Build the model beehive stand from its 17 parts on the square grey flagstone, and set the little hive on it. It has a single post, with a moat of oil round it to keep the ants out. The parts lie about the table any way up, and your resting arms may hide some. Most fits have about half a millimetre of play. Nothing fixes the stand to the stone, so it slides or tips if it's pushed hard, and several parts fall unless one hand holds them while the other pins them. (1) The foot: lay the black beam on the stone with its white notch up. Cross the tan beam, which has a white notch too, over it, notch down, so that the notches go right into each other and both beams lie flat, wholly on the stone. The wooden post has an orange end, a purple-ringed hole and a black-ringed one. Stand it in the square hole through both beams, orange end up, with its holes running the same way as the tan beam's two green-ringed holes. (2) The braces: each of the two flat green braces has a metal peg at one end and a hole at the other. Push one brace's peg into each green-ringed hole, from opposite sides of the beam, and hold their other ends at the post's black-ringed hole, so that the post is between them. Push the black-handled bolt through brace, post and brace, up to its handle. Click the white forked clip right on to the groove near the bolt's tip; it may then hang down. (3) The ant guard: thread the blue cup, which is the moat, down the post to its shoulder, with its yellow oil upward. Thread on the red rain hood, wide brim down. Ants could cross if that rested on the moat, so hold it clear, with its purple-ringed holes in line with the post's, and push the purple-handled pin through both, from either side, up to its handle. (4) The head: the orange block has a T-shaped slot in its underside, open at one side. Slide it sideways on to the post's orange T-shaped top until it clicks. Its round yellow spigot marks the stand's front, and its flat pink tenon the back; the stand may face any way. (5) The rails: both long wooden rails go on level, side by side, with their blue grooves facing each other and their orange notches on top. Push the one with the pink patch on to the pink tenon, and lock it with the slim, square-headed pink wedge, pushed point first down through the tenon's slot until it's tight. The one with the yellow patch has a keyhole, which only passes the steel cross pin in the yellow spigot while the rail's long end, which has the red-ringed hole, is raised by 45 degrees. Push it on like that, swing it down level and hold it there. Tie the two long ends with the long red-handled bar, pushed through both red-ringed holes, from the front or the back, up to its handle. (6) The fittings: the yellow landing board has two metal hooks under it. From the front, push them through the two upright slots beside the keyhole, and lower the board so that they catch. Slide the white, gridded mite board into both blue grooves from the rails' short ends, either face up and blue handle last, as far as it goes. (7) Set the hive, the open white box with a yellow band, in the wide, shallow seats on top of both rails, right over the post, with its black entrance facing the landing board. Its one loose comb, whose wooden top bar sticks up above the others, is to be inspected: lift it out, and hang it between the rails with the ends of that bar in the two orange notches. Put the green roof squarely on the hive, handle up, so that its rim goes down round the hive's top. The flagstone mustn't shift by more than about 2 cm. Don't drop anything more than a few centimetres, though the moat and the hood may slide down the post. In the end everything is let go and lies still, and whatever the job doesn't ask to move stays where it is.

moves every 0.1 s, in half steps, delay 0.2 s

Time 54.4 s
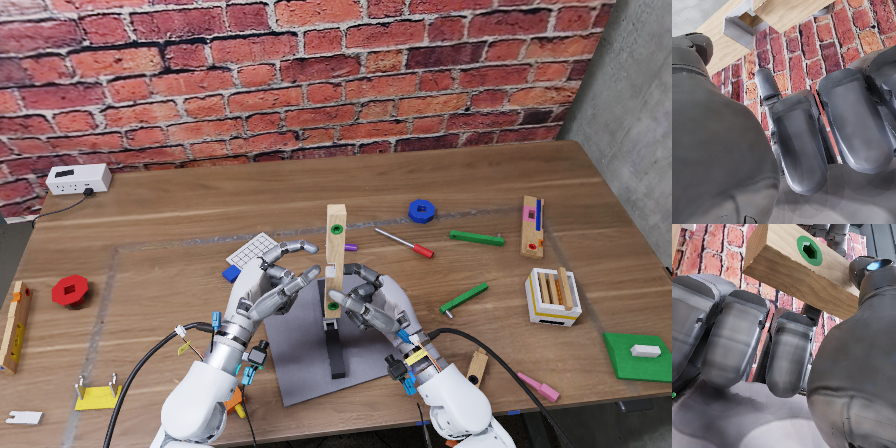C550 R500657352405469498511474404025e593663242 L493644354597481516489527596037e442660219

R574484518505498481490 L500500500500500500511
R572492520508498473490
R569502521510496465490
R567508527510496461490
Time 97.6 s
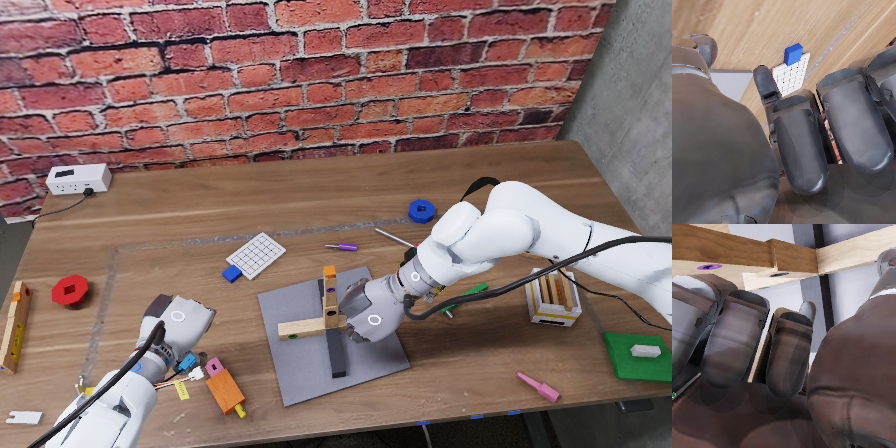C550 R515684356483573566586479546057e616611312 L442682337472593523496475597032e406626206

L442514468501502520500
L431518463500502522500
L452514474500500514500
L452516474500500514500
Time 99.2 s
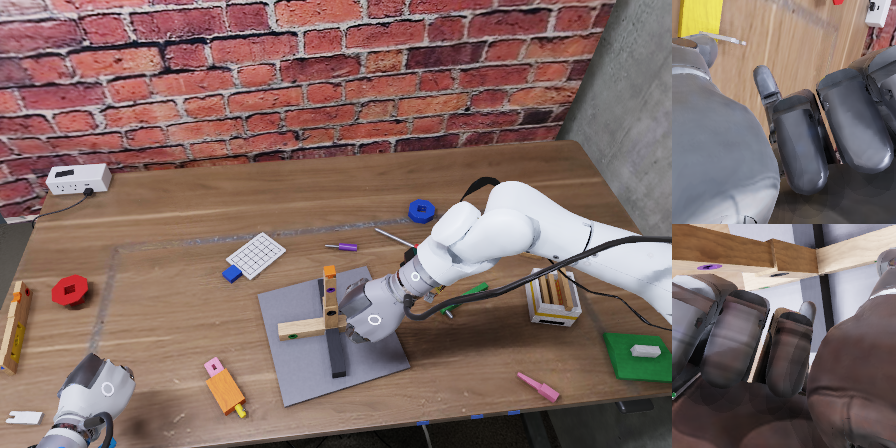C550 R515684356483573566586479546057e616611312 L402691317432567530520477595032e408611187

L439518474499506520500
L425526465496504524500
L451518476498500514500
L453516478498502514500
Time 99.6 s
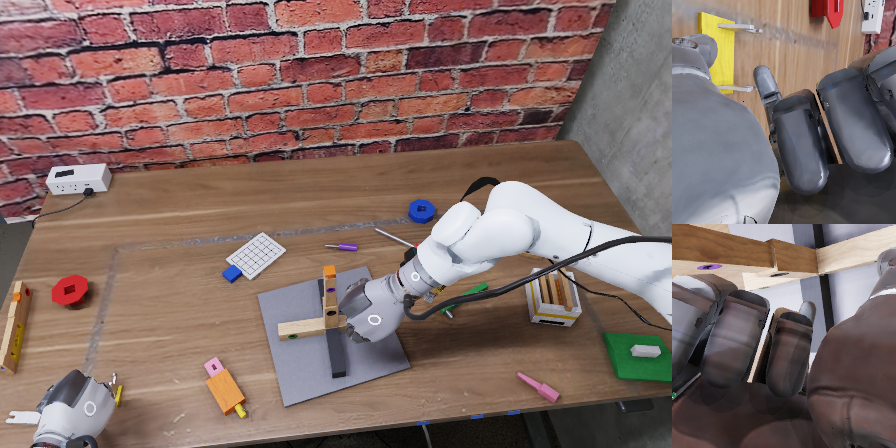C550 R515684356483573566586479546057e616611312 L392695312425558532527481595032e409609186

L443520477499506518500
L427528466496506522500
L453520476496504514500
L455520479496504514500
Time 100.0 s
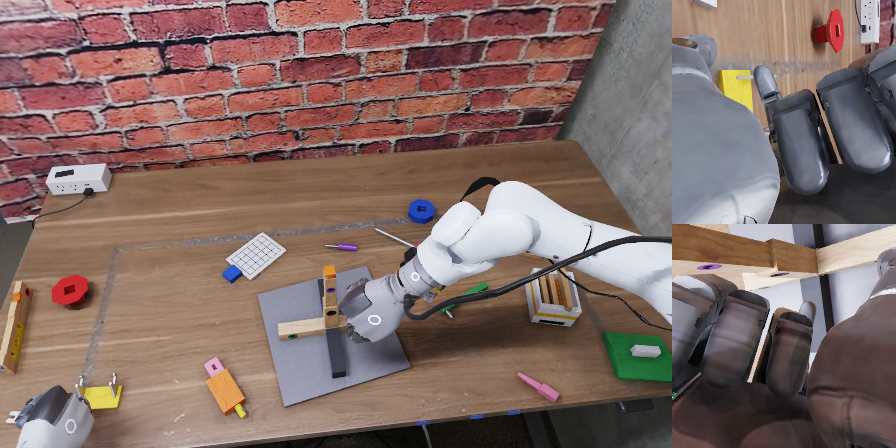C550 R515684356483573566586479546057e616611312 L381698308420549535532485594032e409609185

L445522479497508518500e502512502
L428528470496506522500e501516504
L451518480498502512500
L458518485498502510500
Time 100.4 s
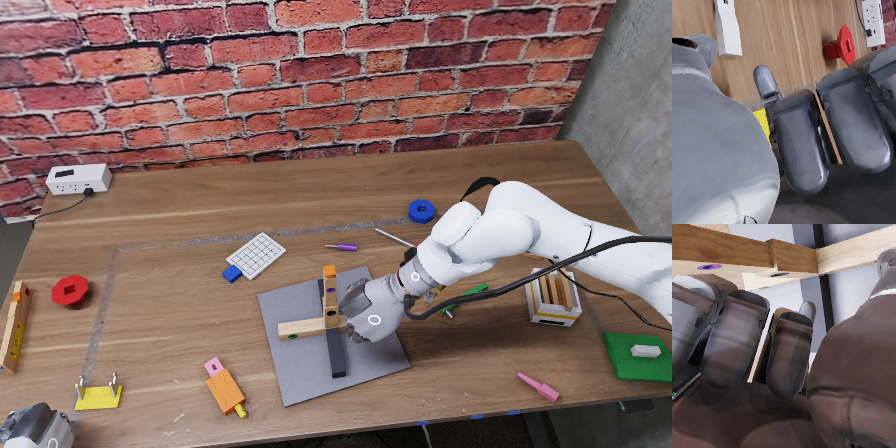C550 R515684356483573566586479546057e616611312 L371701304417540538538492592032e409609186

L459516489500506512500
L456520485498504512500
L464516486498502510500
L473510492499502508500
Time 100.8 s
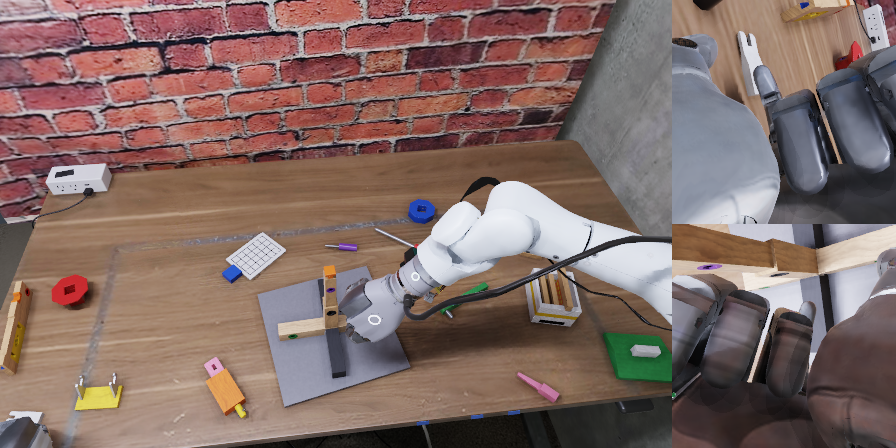C550 R515684356483573566586479546057e616611312 L362705301415534540541496591032e408611187

L479510493499502506500
L481508495499502506500
L483508495
L485506495499502504500
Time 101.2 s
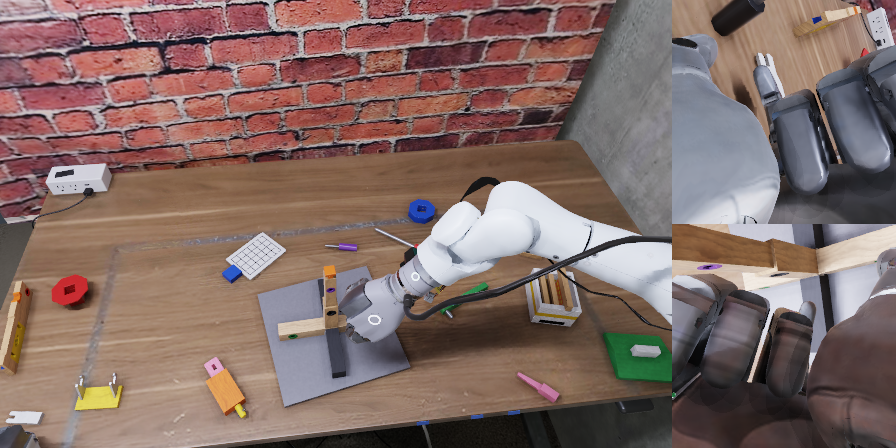C550 R515684356483573566586479546057e616611312 L357707299414530541543499590032e408613189

L485506495
L485508495501502504500
L488506496
L494504497
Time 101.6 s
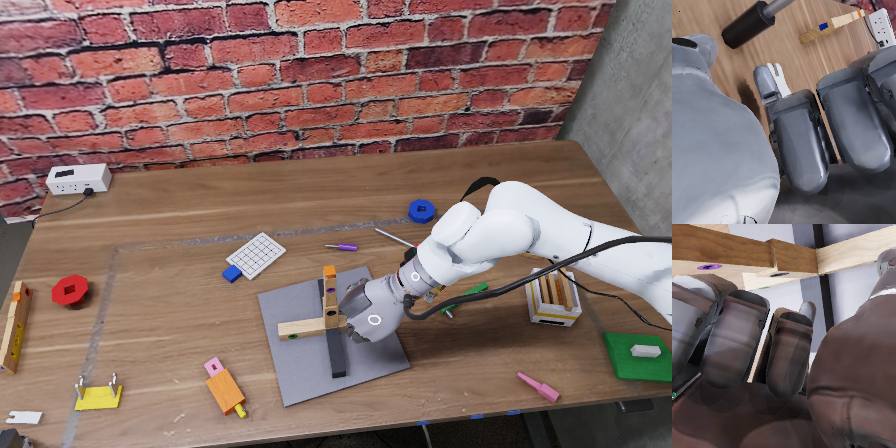C550 R515684356483573566586479546057e616611312 L354708299414528542544500590032e408614190

L496502497
L498502498
L498502498
hold
hold
L499502496
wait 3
L492504513500498502500
L486504526
L485502532502498502500
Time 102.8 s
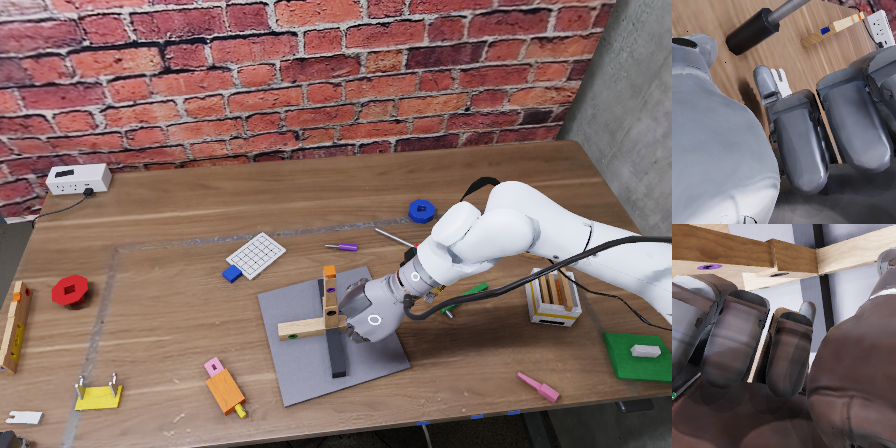C550 R515684356483573566586479546057e616611312 L353708299413526542544500590032e408615190

L490500523
L490504515
L486502512
L486502512
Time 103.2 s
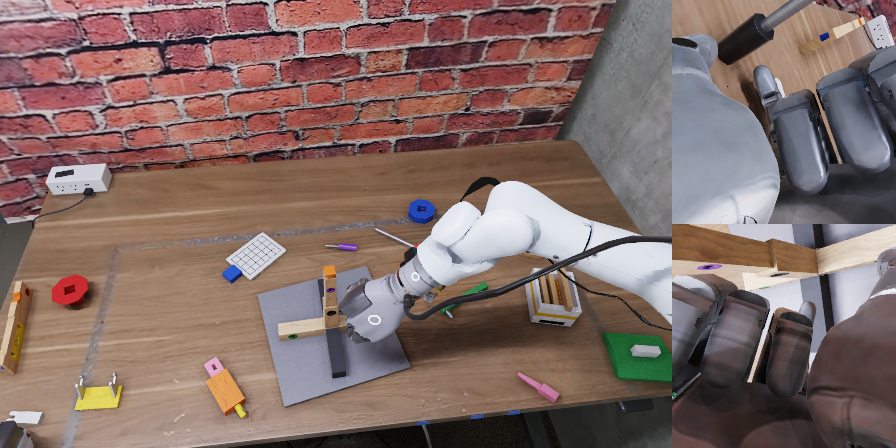C550 R515684356483573566586479546057e616611312 L351709303413525542543500590032e407617193

L491502509500498500500
L489504506500498500493
L487504508500500500493
L487504508
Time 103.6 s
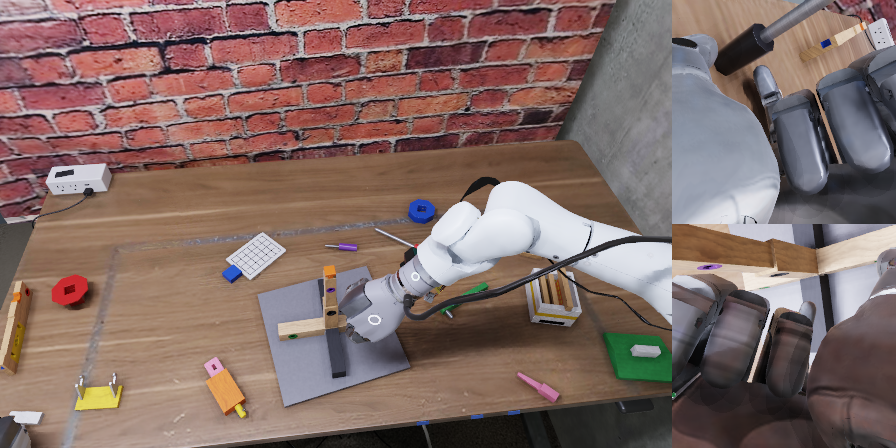C550 R515684356483573566586479546057e616611312 L349709304412525541542500591032e407619195

L493500507500500500474
L497500504500500500474
L500500502500500500485
L500500502500500500485
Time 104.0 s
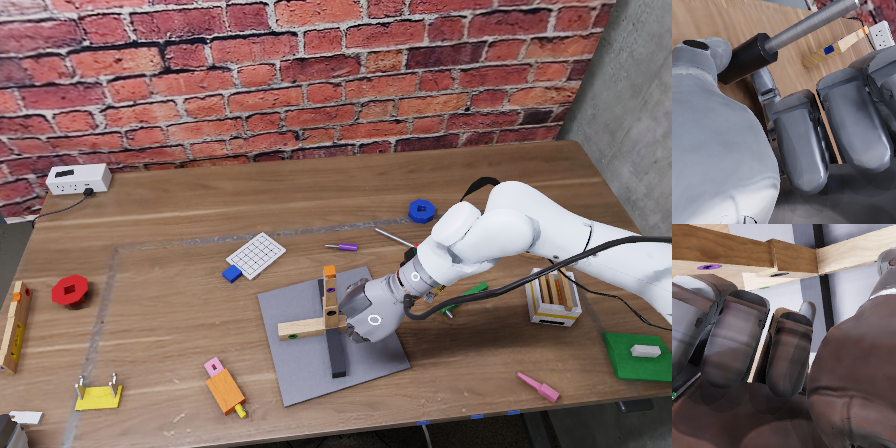C550 R515684356483573566586479546057e616611312 L347710305412525541542500591017e407619197

L500500502500500500485
L500498500
L498498500
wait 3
L507464507499498494490
L514430512500496486490
L530430527502494476490
L540456529501492468490
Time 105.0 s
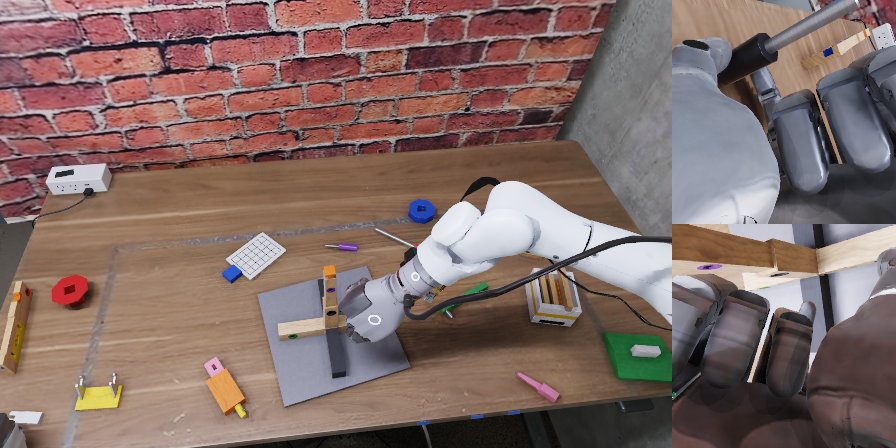C550 R515684356483573566586479546057e616611312 L347707305413529539541499591017e406617196

L549472532500492465490
L553474537500492465490
L557476538501492466490
L559478538502494464490
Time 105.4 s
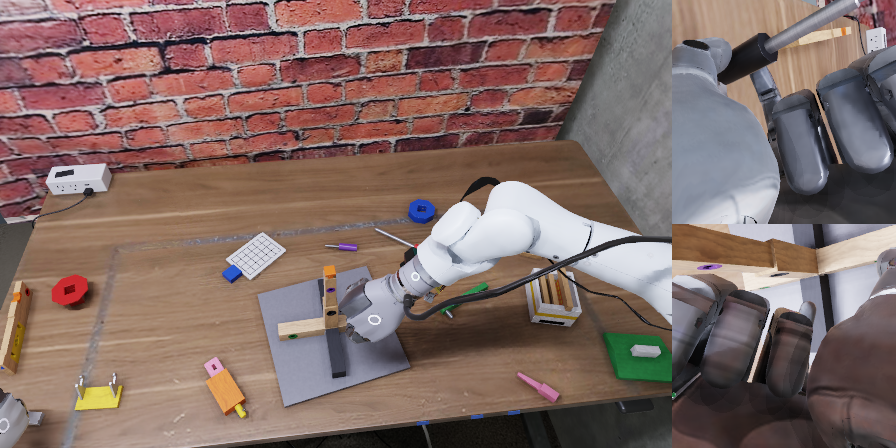C550 R515684356483573566586479546057e616611312 L355699311419548534533490594017e404611194

L561480538502494464490
L560480540501494466490
L566484541500496465490
L566486541500496465490
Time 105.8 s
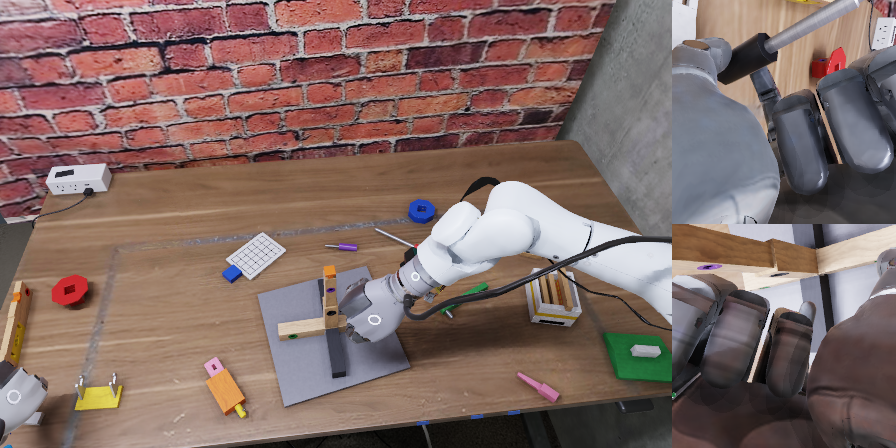C550 R515684356483573566586479546057e616611312 L367696317433568530524482595017e403610196

L542490529500498478490
L543496525497500479490
L554500529497498471490
L545498525497500479490
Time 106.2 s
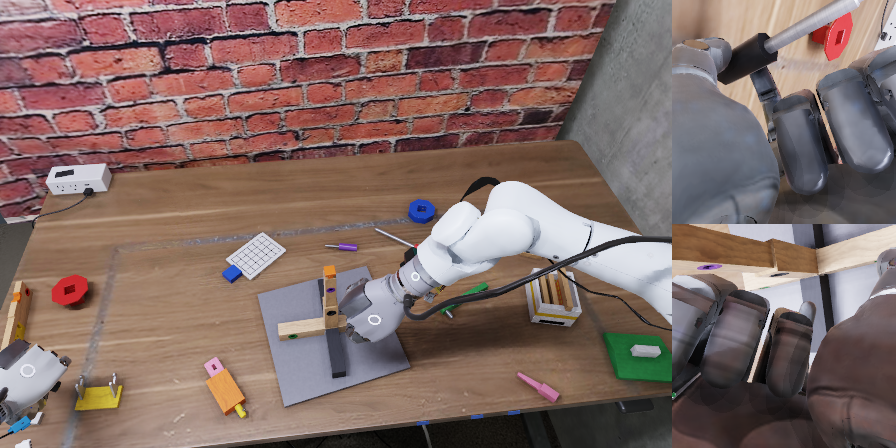C550 R515684356483573566586479546057e616611312 L378694323448581528517478596017e402611200

L543502525497500479490
L554506529495498471490
L545506525495500479490
L544506527493502479490
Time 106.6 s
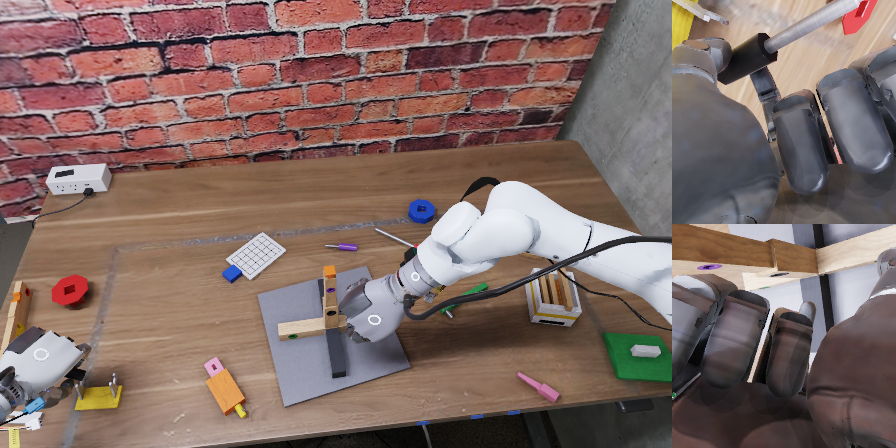C550 R515684356483573566586479546057e616611312 L388694329464590525511477597017e400611205

L555510533490500472490
L544508529493502479490e499526534
L542510529493502481490e502538537
L552512539490500472490
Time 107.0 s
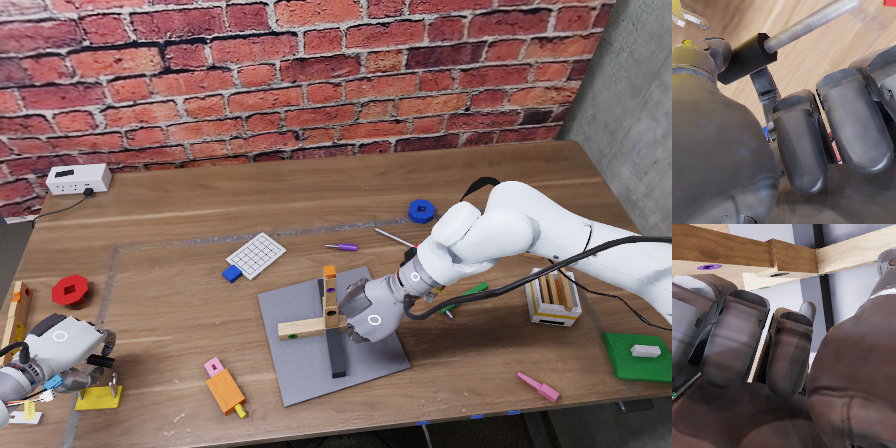C550 R515684356483573566586479546057e616611312 L398695334480596521507480598017e398612213

L545504536493502479490
L541510537491502478490
L548516540488502472490e512552563
L539512535491502480490e514548551
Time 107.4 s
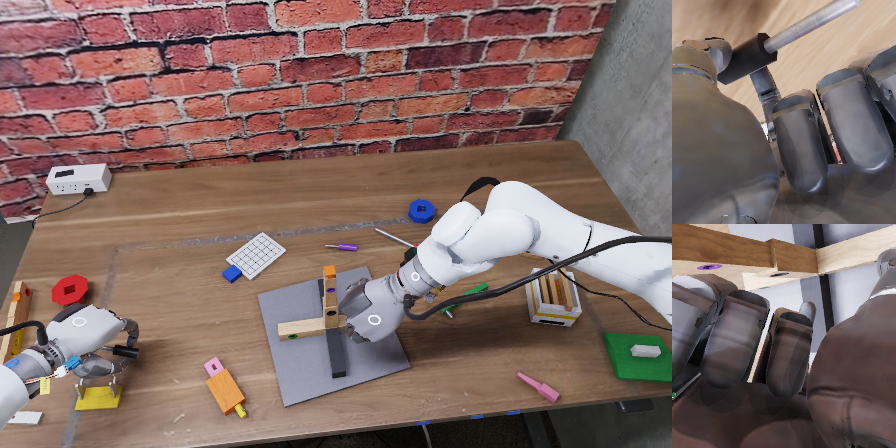C550 R515684356483573566586479546057e616611312 L407697340496599515505485599017e399618222

L538508543491502478490
L535510544490500476490
L534514542491500480490
L521518532494502487490
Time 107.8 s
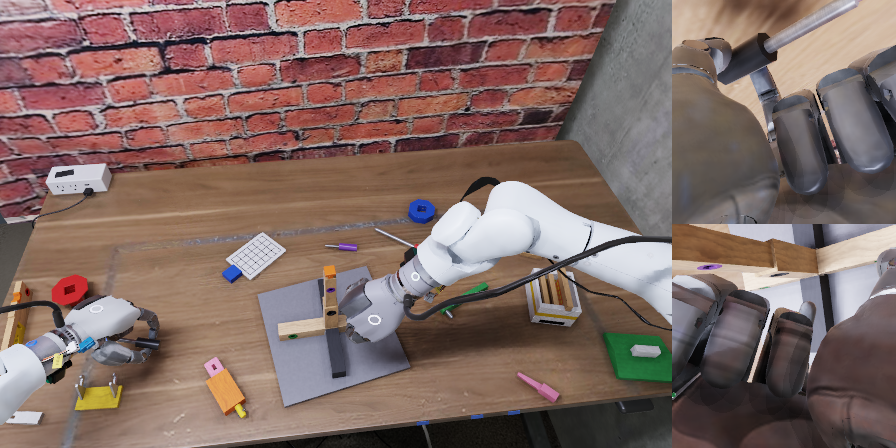C550 R515684356483573566586479546058e616611312 L415701346512599507504493600017e401625232

L513522520495502491490
L508524515497500493490
L508518511497500495490
L507516509
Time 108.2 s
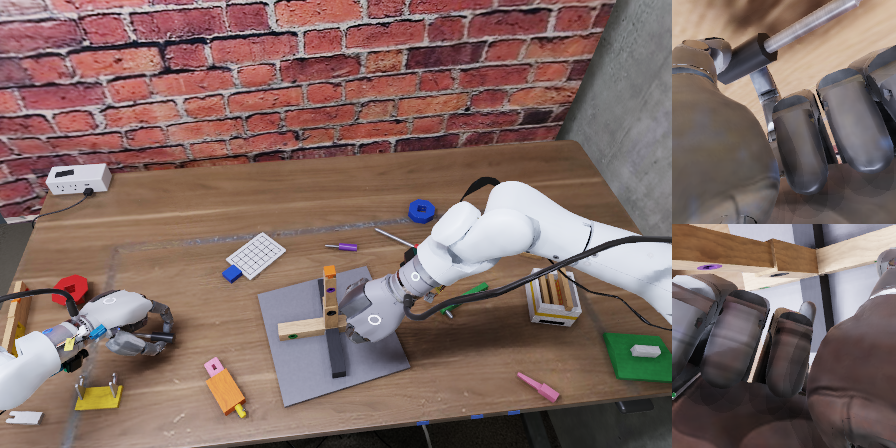C550 R515684356483573566586479546058e616611312 L418705351521598502504497600017e404631242

L507514507499500496490
L507514507
L507516507497500495490
L507514507
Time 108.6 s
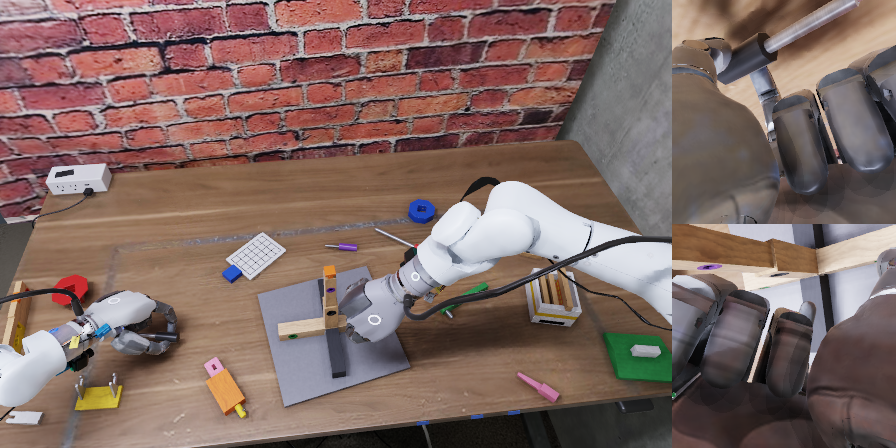C550 R515684356483573566586479546058e616611312 L419708352524597501504498600017e406632246

L505508505
L504502501
L504500501
L504500501
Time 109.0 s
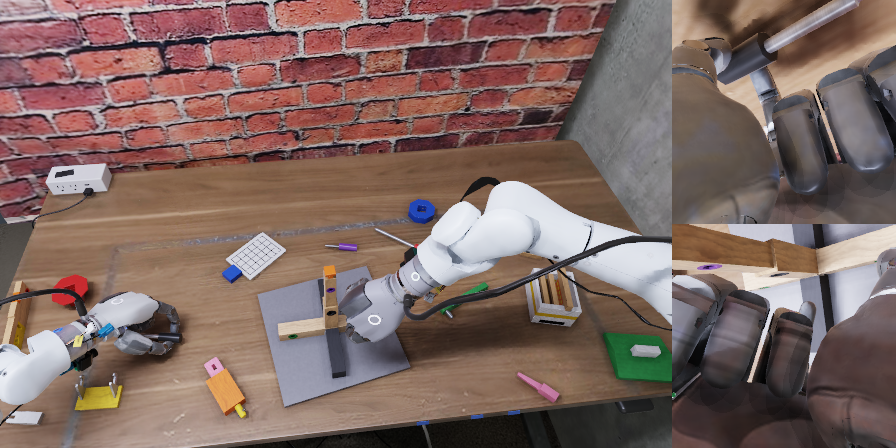C550 R515684356483573566586479546058e616611312 L419710353525597500503500600017e407633249

L504500499
L504500499
L504500499
L504500501
L504500501
L504500501
L504500501
L504500501
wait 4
L502506498498502500490
L502512498496502499490
L500510500
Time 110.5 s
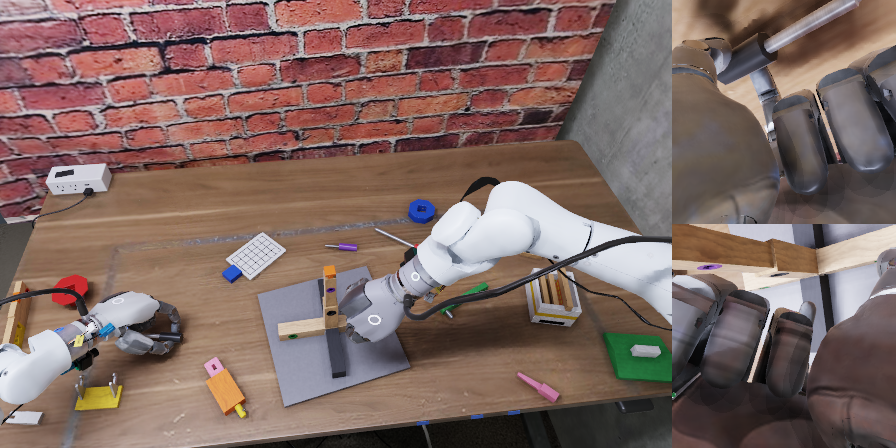C550 R515684356483573566586479546058e616611312 L420710353525597499504500600017e407633250

L500506500498500502490
L500506500496500501490
L500508500
L500506502
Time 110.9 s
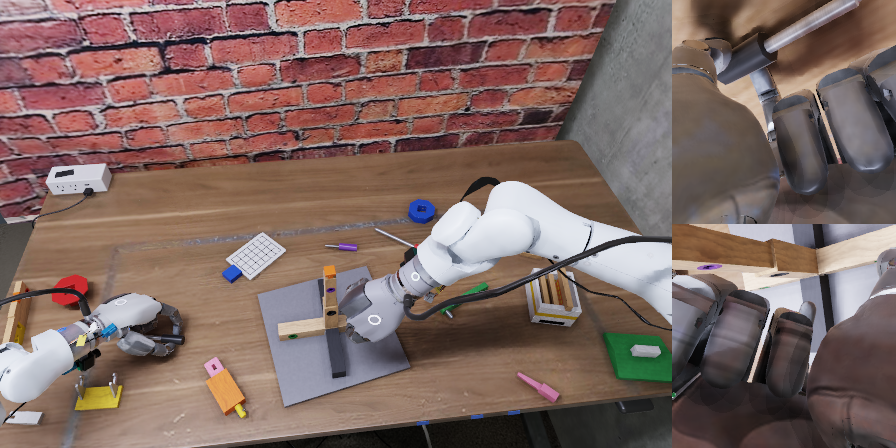C550 R515684356483573566586479546058e616611312 L420712353525597497505502600017e408633252

L500504500
L500504498
L500504498
L500504498
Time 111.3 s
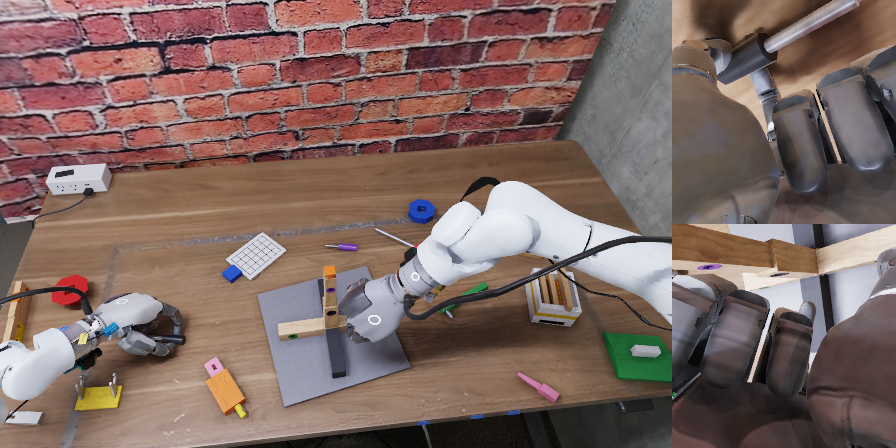C550 R515684356483573566586479546058e616611312 L420712353525597496505502600017e408633253

L498504498
L498504498
L498504498
L498504498
L498504498
L500504498
L500504498
L500504498
L500504498
L500504498
L500500500
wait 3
L500500500500500500518
L500500500500500500518
L500500500500500500515
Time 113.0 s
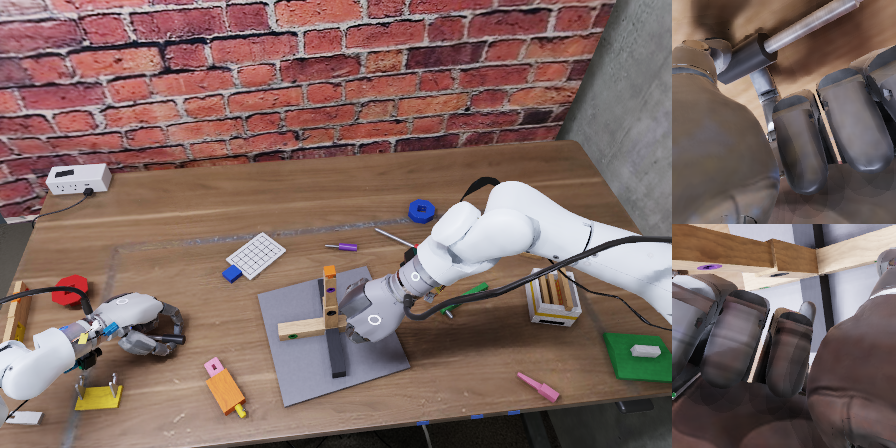C550 R515684356483573566586479546058e616611312 L420712354525597496505503600017e408634253

hold
hold
hold
hold
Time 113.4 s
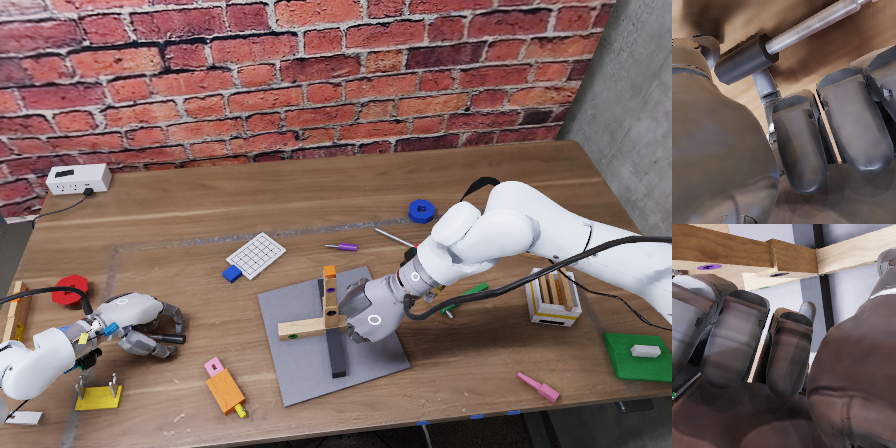C550 R515684356483573566586479546058e616611312 L420712353525597496505503600029e408633252

L496480501
L490462500
L485446504
L483440507
L489462506
L493482505
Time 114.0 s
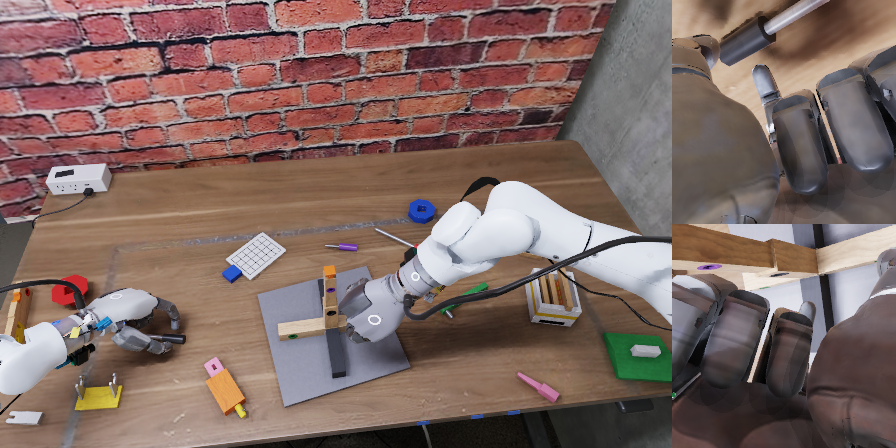C550 R515684356483573566586479546058e616611312 L419706353526597495505504600030e406632251

L497492504
L497492504
L497492504
L497492504
L497492504
L497492504
L498494502
L498496502
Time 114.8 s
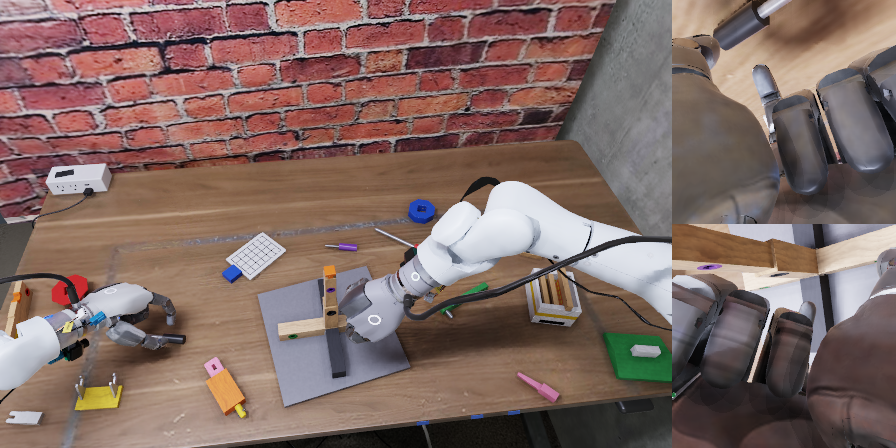C550 R515684356483573566586479546058e616611312 L418704353525597496505503600030e406631250

hold
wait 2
R521504522495514503500
R540506541492530509500
R554510555492538511500
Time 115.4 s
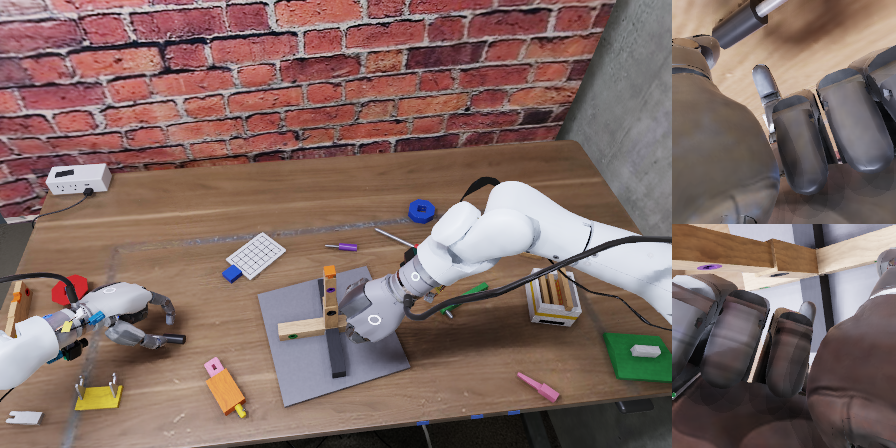C550 R516684356483574565587480545058e616611311 L418703354525597496505503600030e405631250

R553510549490538513500
R550510544490538513470
R550510544490538511470
R548512542490536511488
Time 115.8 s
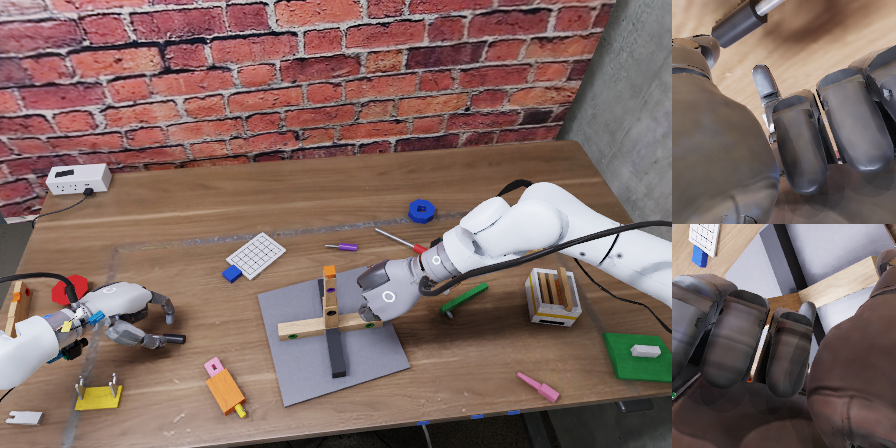C550 R525684365493577563597490523050e621611307 L418703354525597496505503600030e405631250

R548512542492538513500
R550512543492538513500
R548512540490538511500
R548510540490538511500
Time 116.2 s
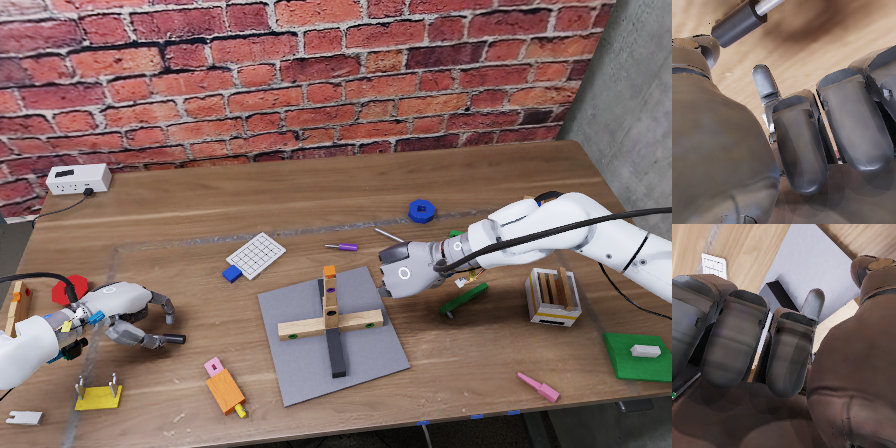C550 R533686374502581559600499498027e626612302 L418703354525597496505503600030e405631250

R546510540490536511500
R549514538490536511500
R547512538490538511500
R549514536490538511500
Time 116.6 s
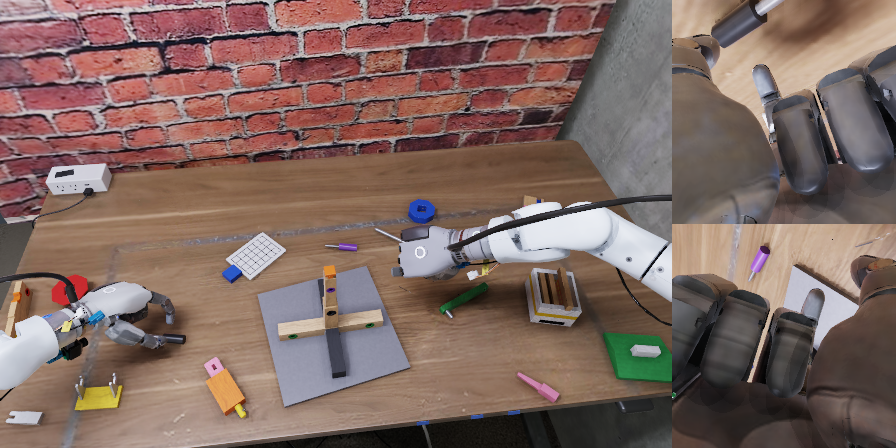C550 R542687381509585551596507472027e629612298 L418703354525597496505503600030e405631250

R547514536492536511500
R547514536490536511500
R547514534490538511500
R547514536490538511500
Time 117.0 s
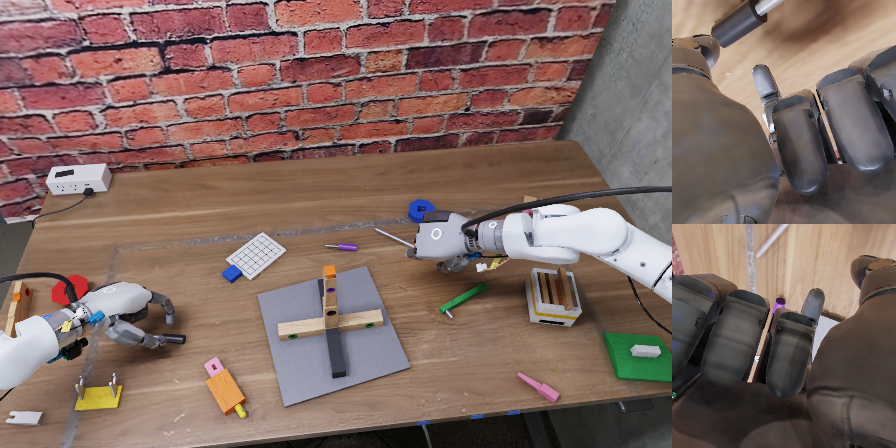C550 R550688389514589543585512448027e630613295 L418703354525597496505503600030e405631250

R545516534490536513500
R543516533490536513500
R541516533490536511500
R539516533490536511500
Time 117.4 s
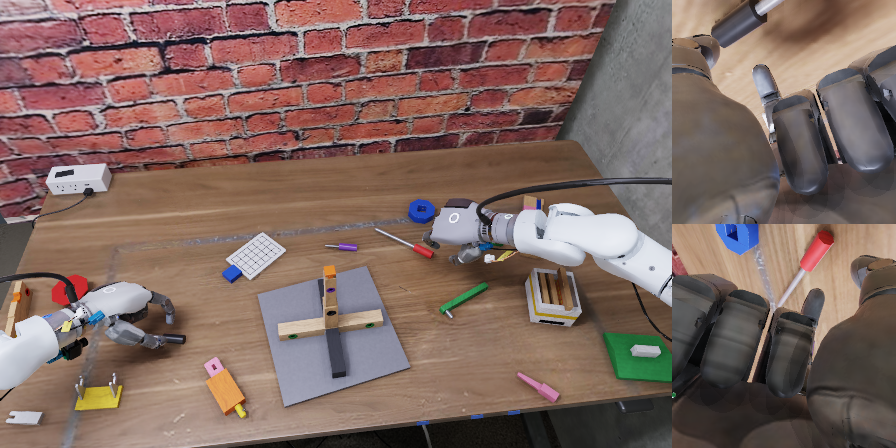C550 R559690396516593532567514427027e631615293 L418703354525597496505503600030e405631250

R539516533492538513500
R540518531492538513500
R540520529490536511500
R538520530490536511500
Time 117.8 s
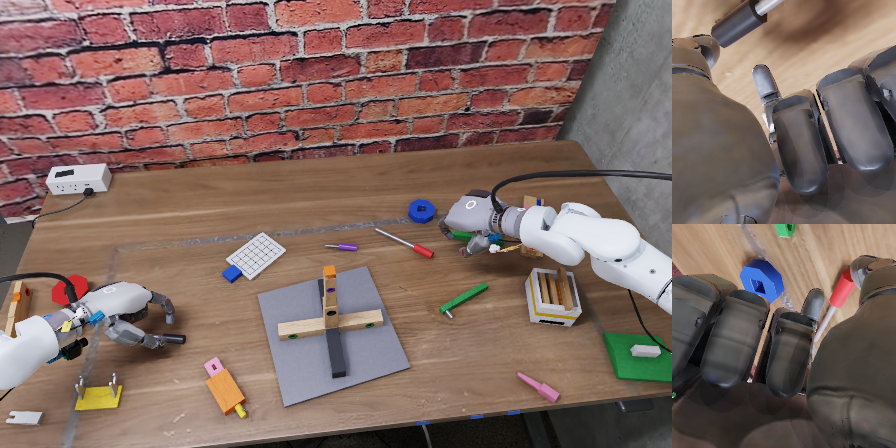C550 R567692403514596523544514412027e630617293 L418703354525597496505503600030e405631250

R537518532490536513500
R538520530490536513500
R540520531490536513500
R523514518495522507500
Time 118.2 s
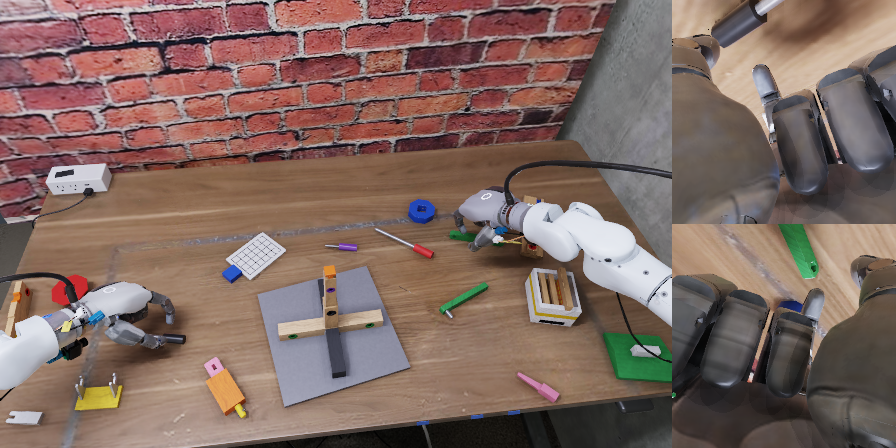C550 R574695410511599513520510402027e628621294 L418703354525597496505503600030e405631250

R520514515495520505500
R518514515493522507500
R520514515492522509500
R514506512497512506500
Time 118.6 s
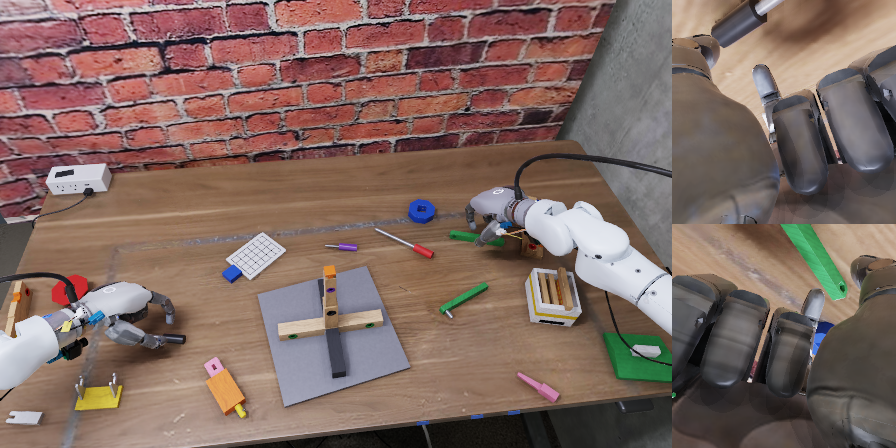C550 R580698414507600506501506400027e625623295 L418703354525597496505503600030e405631250

R510506512497510504500
R509508509497512504500
R509508509497512504500
R509506509497512504500
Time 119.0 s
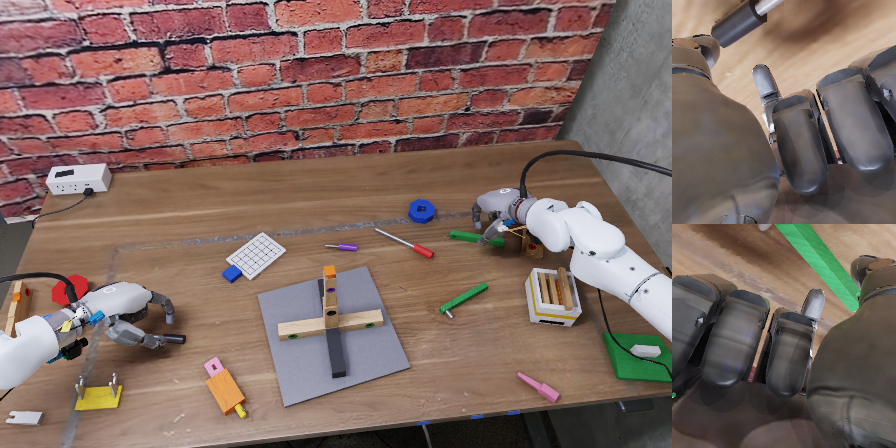C550 R583700416504600503491503400027e623625296 L418703354525597496505503600030e405631250

R509508509497512506500
R509506509497510506500
R507504507498508502500
R503502505
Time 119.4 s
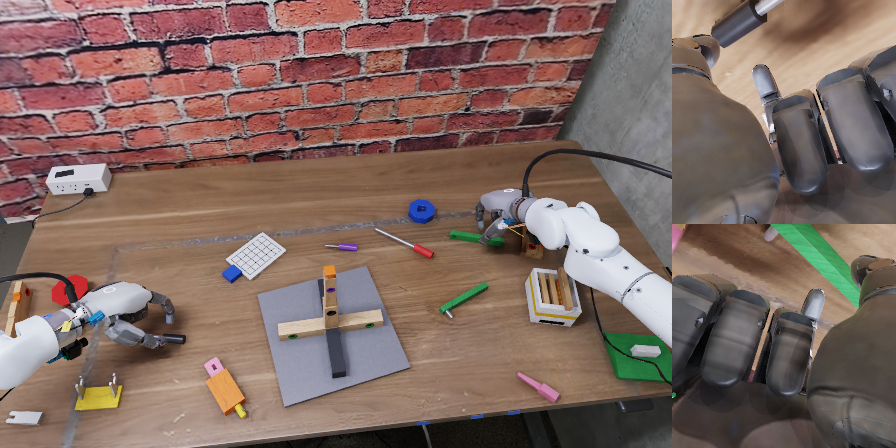C550 R585702418501600501483501401027e621626297 L418703354525597496505503600030e405631250

hold
hold
hold
R501516506
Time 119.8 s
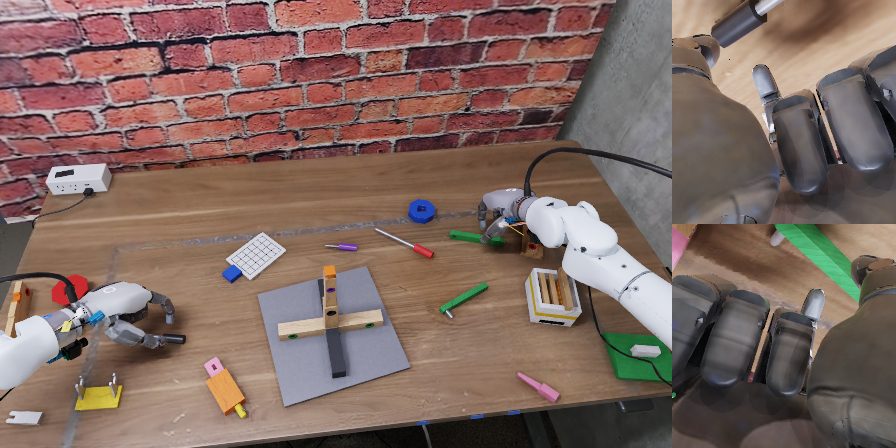C550 R586702418501600500481500402027e620627298 L418703354525597496505503600030e405631250

R504526513502498500500
R506530513
R507520509
R503516505
R500516502
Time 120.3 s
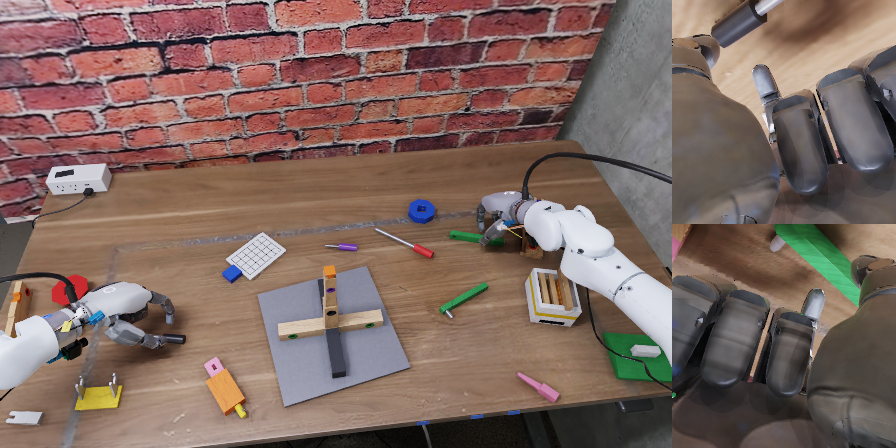C550 R586706420500600501481501402027e618628299 L418703354525597496505503600030e405631250

R500518500
R500514500
R500512502500500500492
R498514502500500500492
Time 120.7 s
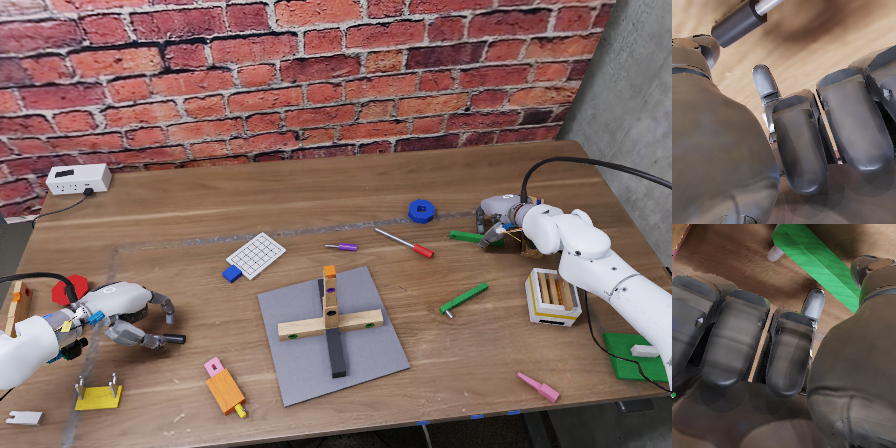C550 R587709421500600501481501402027e617629300 L418703354525597496505503600030e405631250

R498514500
R500508500500498500480
R500506498500498500480
R498504500500500500493
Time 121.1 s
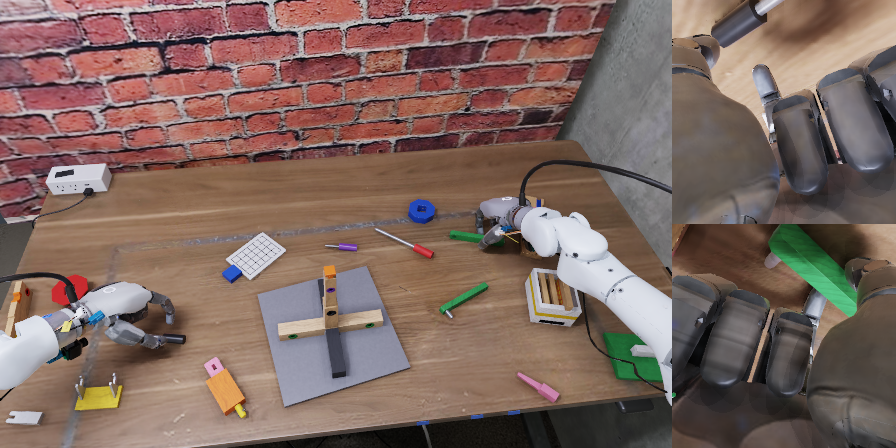C550 R587711421500600501481501402015e615629300 L418703354525597496505503600030e405631250

R498502498500500500493
R498502498500500500493
hold
hold
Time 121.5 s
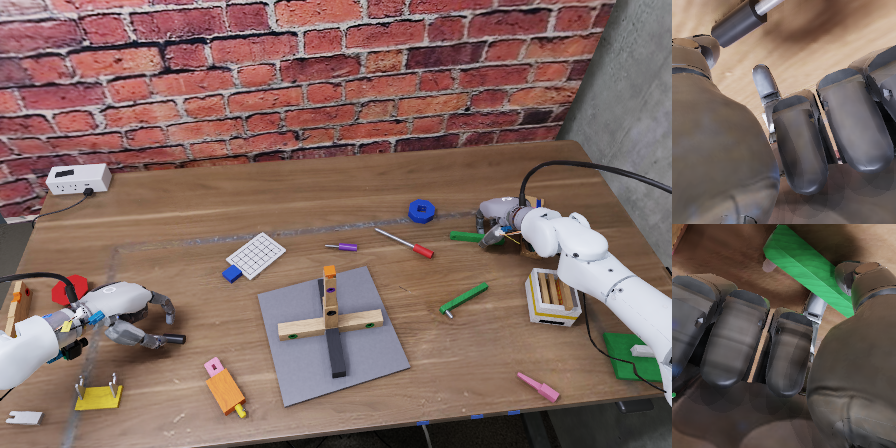C550 R586711421500600501482502402009e616629300 L418703354525597496505503600030e405631249

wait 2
R489480490499500504493 L529494495496496497509
R479458480499498506493 L558488489491490492509
R471444479501496508493 L580490479489490492505
R458458469502496512493 L580496479487490492500
R448478457502494514493 L580494483487490492500
